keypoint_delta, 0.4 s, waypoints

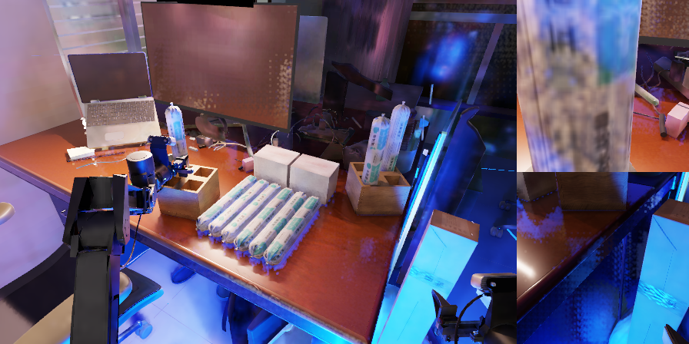R 381 503 360, -3 25 97, 100 1 2, 88. L -247 442 806, 29 3 96, 96 -3 -29, 44. Camera 588, 0 53 85, 100 1 0

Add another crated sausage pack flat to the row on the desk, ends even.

R500500500 L502506494457487512542483486
